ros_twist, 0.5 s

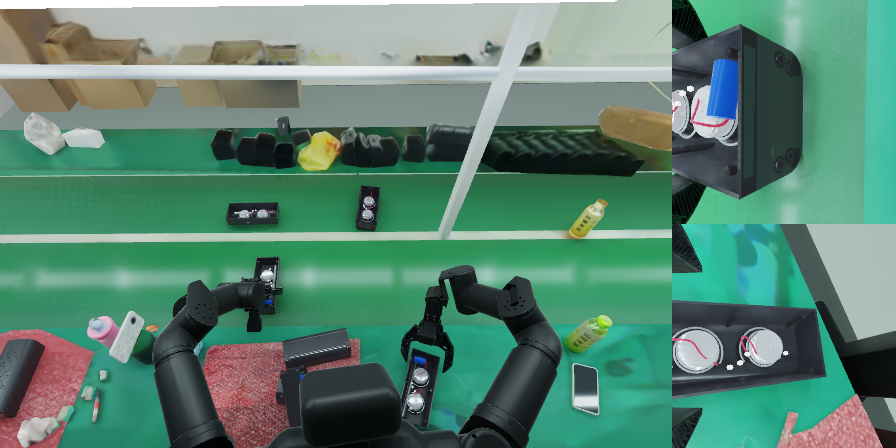R 288 -268 81, -57 10 -81, 41 89 -18, 108. L 631 249 30, 53 -3 -85, 5 100 0, 100. Camera -59 16 1244, 63 -4 -77, -7 -100 -1

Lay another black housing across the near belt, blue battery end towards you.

right_twist: {linear: {x: -0.018, y: 0.007, z: -0.002}, angular: {x: 0.33, y: -0.11, z: 0.06}}
right_gripper: {position: 0.108}
left_twist: {linear: {x: -0.001, y: 0.000, z: -0.001}, angular: {x: 0.00, y: -0.01, z: 0.00}}
left_gripper: {position: 0.108}
